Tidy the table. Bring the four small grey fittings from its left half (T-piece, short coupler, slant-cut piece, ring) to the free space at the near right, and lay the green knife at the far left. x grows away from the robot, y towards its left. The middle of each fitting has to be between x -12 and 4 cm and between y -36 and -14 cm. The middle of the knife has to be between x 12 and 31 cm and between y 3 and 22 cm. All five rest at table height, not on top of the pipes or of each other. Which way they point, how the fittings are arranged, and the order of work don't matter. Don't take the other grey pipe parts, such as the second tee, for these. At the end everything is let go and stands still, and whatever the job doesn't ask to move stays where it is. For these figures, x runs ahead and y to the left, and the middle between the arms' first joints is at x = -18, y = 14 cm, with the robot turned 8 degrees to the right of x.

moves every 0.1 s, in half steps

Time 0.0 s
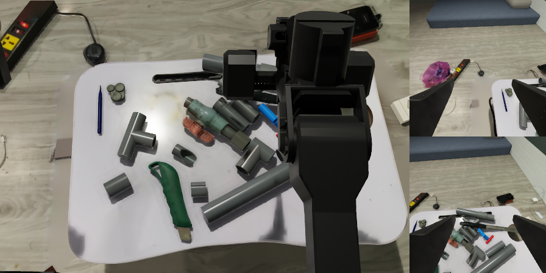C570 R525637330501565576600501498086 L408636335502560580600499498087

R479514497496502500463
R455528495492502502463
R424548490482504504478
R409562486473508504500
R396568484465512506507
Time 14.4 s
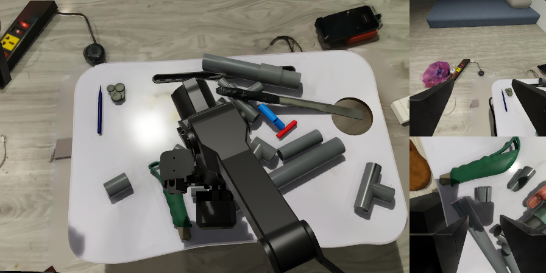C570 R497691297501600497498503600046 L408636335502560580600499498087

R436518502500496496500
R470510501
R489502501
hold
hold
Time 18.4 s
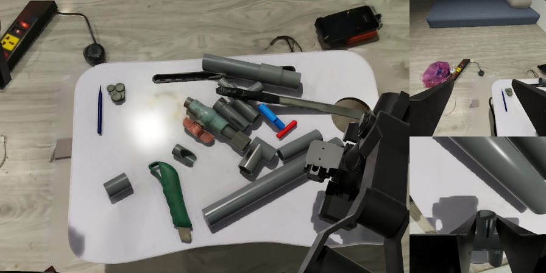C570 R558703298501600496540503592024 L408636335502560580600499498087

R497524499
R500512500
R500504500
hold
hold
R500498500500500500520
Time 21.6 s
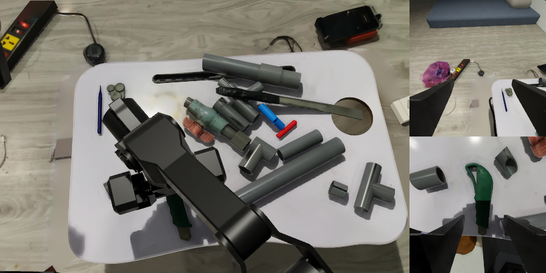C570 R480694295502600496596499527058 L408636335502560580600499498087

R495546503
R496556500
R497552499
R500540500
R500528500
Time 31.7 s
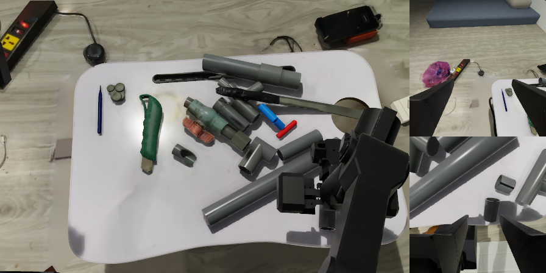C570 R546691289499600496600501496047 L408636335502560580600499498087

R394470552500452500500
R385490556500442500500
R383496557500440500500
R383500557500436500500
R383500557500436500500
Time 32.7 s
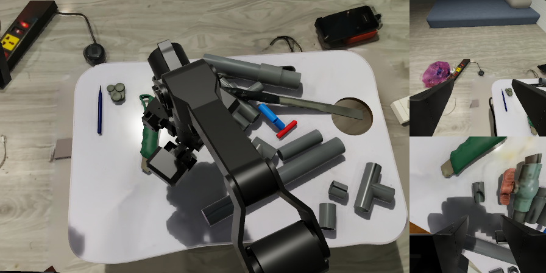C570 R489692315502600497560501580047 L408636335502560580600499498087

R443512530500482500500
R472506516500492500500
R491502504
hold
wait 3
R500522500500498500494
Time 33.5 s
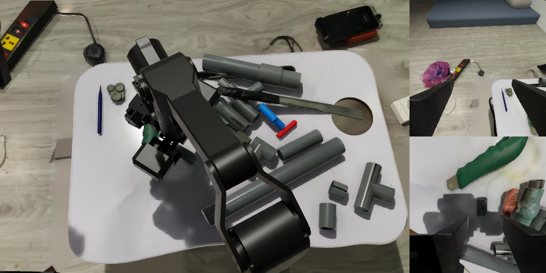C570 R484694317502600497555501583045 L408636335502560580600499498087

R498546496497494499494
R500556496
R499552498
R500538500
R500528500
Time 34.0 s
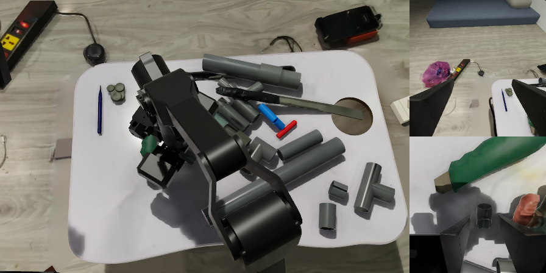C570 R484705317503600496553502585040 L408636335502560580600499498087

R501514502500500500460
R500506500500500500460
R501500502500500500474
R500500500500500500481
R500500500500500500481
R500500500500500500481
hold
R500478500
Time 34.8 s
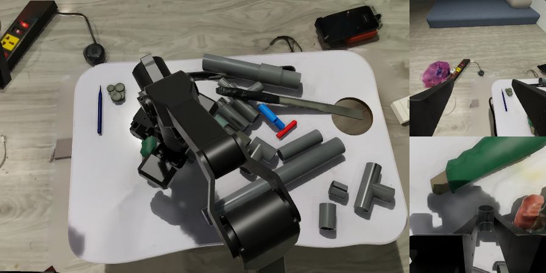C570 R484706317503600496553502585019 L408636335502560580600499498087

R500458500
R520428490
R539412479
R578432455500504500490
R605464438500506500490
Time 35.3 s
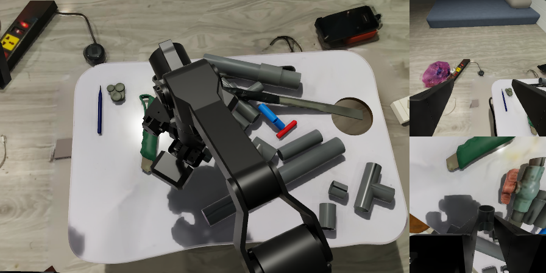C570 R495689311503600496555502584019 L408636335502560580600499498087

R622490430500508500490
R622496430500508500490
R620502431500508500490
R616502433500508500490
R602516439
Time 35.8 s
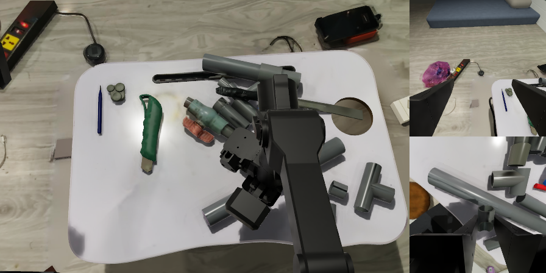C570 R525689294501600496561502580019 L408636335502560580600499498087

R588530448500504500490
R559552465
R538564477
R514560489
R507552497
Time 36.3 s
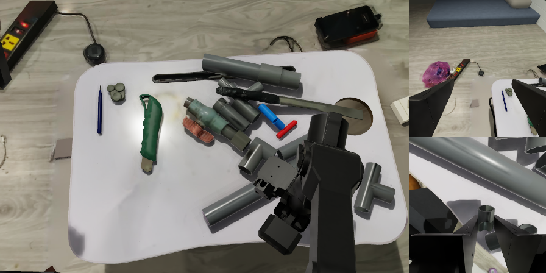C570 R536701287501600496561502579019 L408636335502560580600499498087

R500538500
R499528498
R500512500
hold
hold
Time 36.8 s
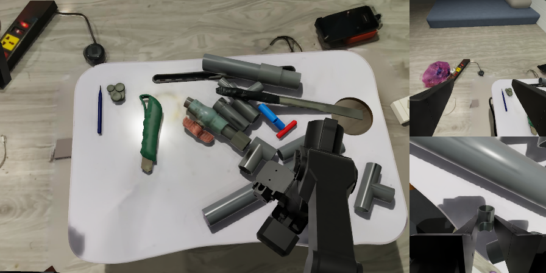C570 R536706287501600496561502579019 L408636335502560580600499498087

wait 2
R500500500500502500520
R500498500500502500520
R500498500500500500519
R500496500
R500470500
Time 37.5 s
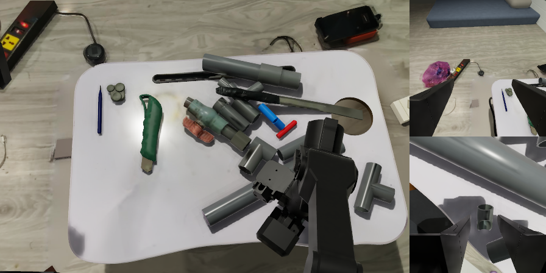C570 R536705287501600497562502579039 L408636335502560580600499498087

R500444500
R508418498500524500530
R517406494500548500530
R531410487500568500518
R540424483500574500500
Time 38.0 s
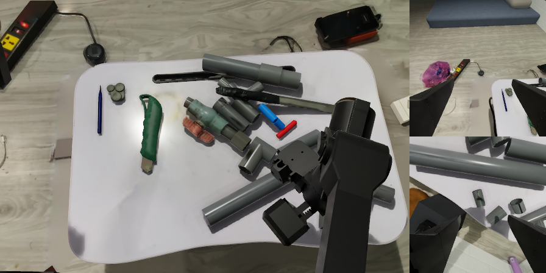C570 R541685286500600496584502554070 L408636335502560580600499498087

R545442483500562500500
R545452483500548500500
R526474490500524500500
R507492497500508500500
hold
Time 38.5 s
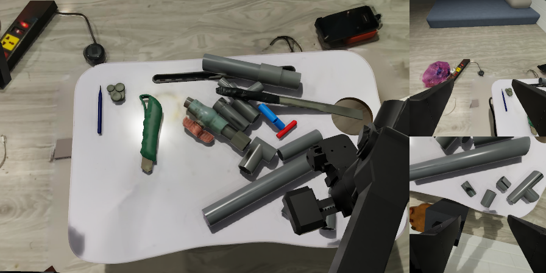C570 R548677284499600496596502529070 L408636335502560580600499498087

hold
hold
hold
hold
hold
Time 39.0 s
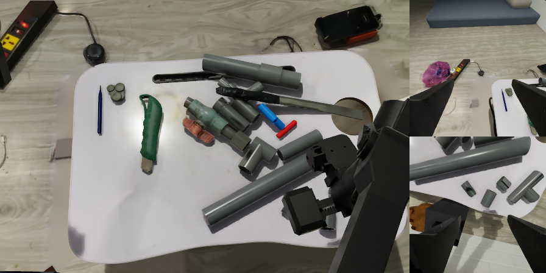C570 R548677284499600496596502529070 L408636335502560580600499498087

hold
hold
hold
hold
hold
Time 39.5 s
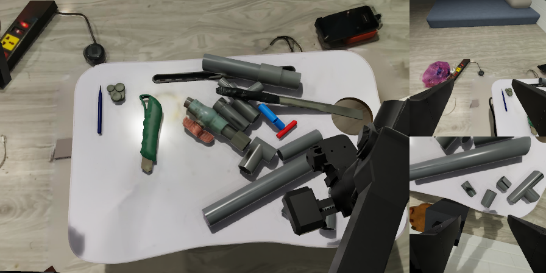C570 R548677284499600496596502529070 L408636335502560580600499498087

hold
hold
hold
hold
hold
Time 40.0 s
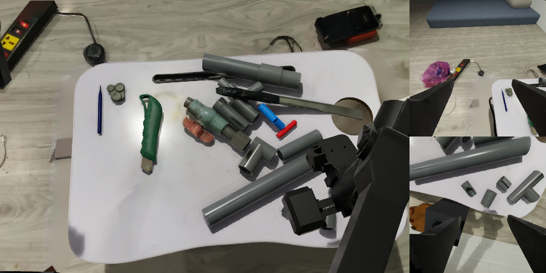C570 R548677284499600496596502529070 L408636335502560580600499498087

done
